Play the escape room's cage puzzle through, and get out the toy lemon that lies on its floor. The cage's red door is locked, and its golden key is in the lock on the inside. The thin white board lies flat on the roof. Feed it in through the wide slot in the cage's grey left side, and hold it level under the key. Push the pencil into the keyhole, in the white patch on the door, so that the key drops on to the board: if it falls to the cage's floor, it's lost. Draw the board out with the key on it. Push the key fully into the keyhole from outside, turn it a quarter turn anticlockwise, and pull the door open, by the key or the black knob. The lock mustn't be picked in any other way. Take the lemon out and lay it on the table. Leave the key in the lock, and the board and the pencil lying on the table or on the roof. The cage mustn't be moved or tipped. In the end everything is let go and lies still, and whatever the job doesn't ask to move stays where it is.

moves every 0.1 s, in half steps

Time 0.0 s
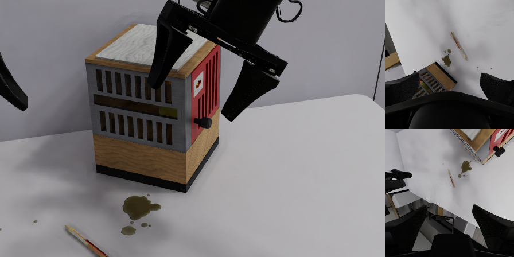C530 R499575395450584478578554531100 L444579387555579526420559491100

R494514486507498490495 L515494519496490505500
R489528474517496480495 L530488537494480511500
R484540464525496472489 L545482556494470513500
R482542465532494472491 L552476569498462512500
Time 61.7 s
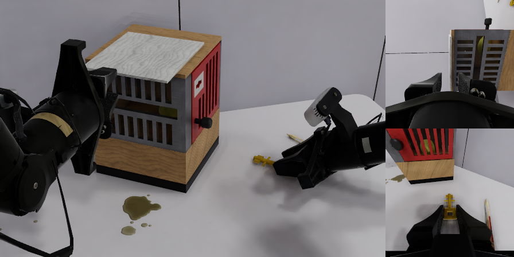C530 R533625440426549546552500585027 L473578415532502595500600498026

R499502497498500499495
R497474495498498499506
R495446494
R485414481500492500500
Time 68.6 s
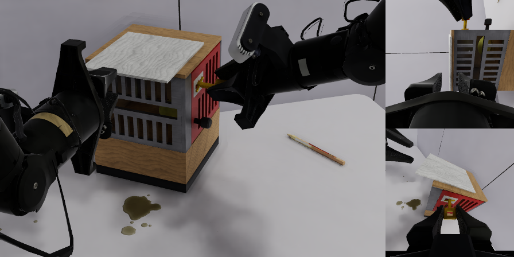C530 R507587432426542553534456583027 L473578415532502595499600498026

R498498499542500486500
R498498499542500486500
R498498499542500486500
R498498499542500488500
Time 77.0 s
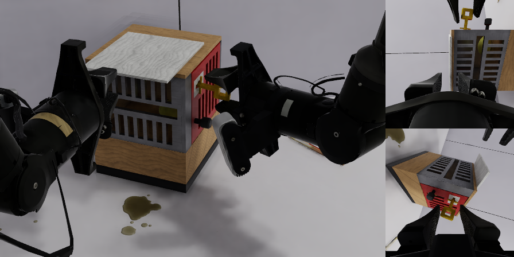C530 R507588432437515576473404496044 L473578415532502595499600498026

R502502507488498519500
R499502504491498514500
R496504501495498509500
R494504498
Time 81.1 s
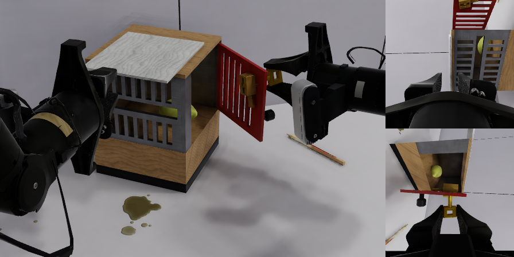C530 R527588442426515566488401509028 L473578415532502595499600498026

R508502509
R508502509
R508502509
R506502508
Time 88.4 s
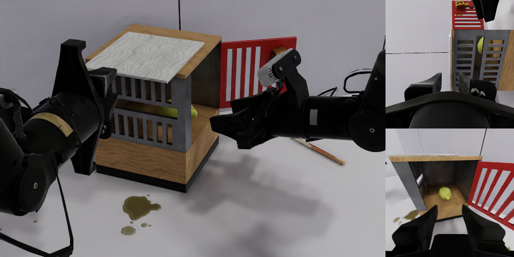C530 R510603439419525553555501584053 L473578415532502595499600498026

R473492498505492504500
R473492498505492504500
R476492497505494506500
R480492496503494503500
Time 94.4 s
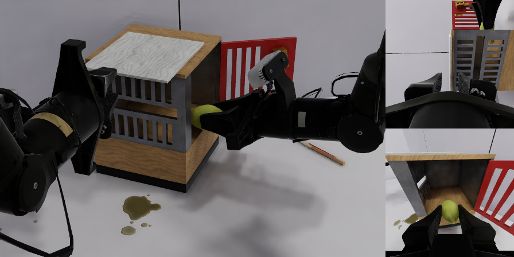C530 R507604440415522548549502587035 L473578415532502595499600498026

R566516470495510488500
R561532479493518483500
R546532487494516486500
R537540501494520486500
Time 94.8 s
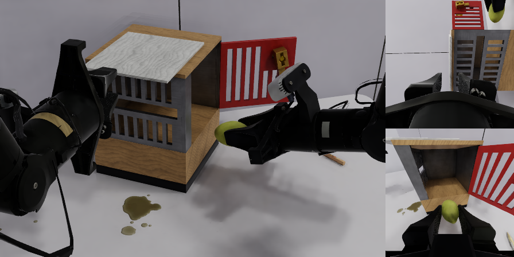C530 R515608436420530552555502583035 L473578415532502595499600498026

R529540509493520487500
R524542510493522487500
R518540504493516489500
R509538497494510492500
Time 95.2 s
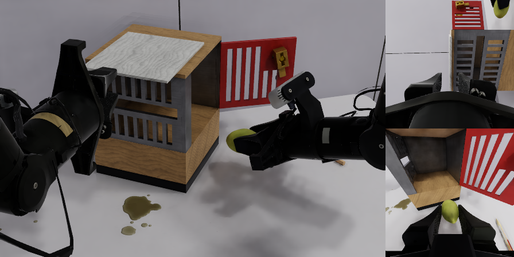C530 R519613439429536560565501576035 L473578415532502595499600498026

R506534495495504494500
R504532495
R504526495499502497500
R501520496
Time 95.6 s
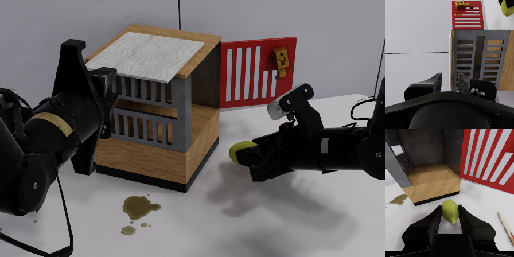C530 R520618438431539561566501575035 L473578415532502595499600498026

R499516497
R496514499
R496510499
R496502501
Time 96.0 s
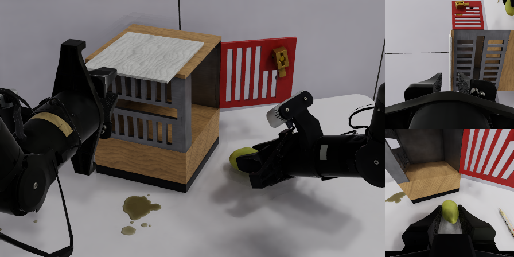C530 R520621438431539561567501574035 L473578415532502595499600498026

hold
hold
hold
hold
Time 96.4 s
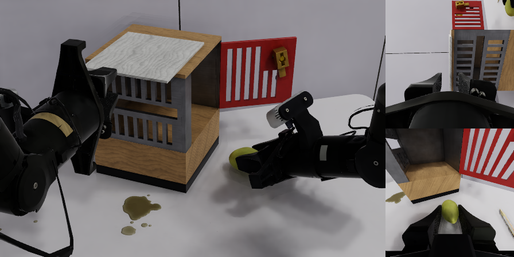C530 R520621438431539561567501575035 L473578415532502595499600498026

hold
hold
hold
hold
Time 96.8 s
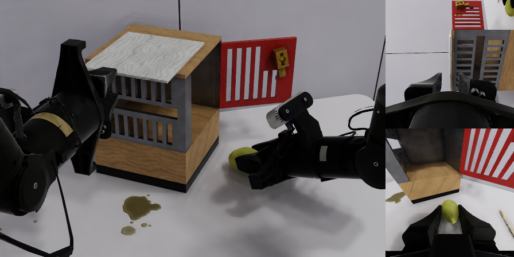C530 R520621438431538561566500575035 L473578415532502595499600498026

R501500498500500500535
R501500498500500500535
R500500500500500500523
R500498500500500500505
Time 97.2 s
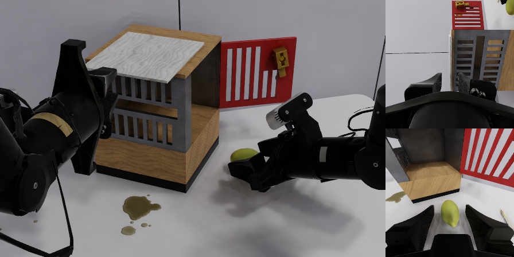C530 R520621438431538561566500575069 L473578415532502595499600498026

hold
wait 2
R512486489
R523474480
R533454468
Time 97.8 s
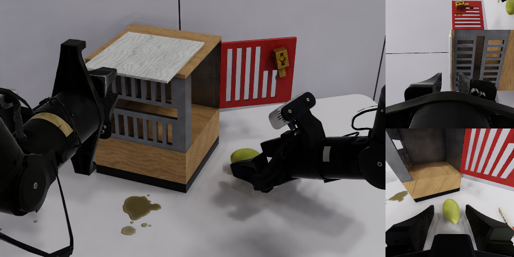C530 R521620436431539561567501575070 L473578415532502595499600498026

R542438465
R543428463
R541426463
R527452475
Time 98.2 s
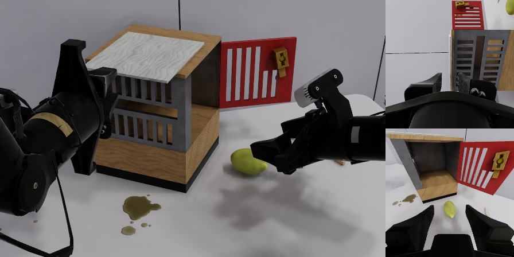C530 R527608431431537562567499575070 L473578415532502595499600498026

R516480484
R507498492
R506502494
R506502495
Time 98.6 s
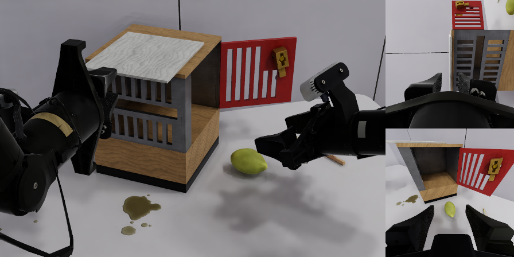C530 R528606430431537562566500575070 L473578415532502595499600498026

R506502495
R504502495
R501500496
hold
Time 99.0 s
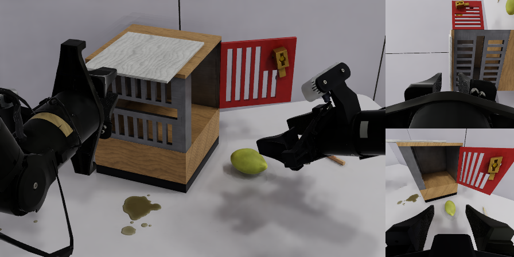C530 R529606430431538561566500575070 L473578415532502595499600498026

hold
hold
hold
hold
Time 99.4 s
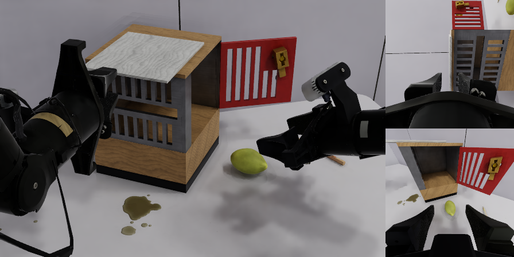C530 R529606430431538561566500575070 L473578415532502595499600498026

hold
hold
hold
hold
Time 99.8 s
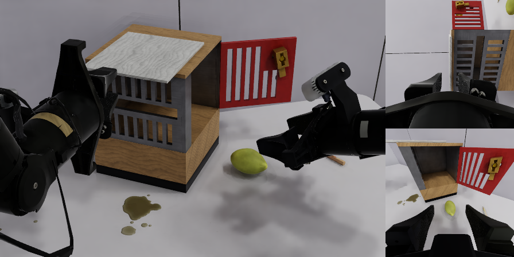C530 R529606430431538561566500575070 L473578415532502595499600498026

hold
hold
hold
hold
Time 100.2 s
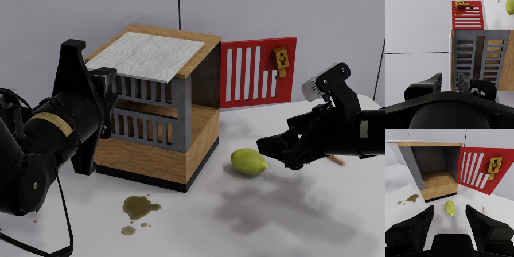C530 R529606430431538561566500575070 L473578415532502595499600498026

done
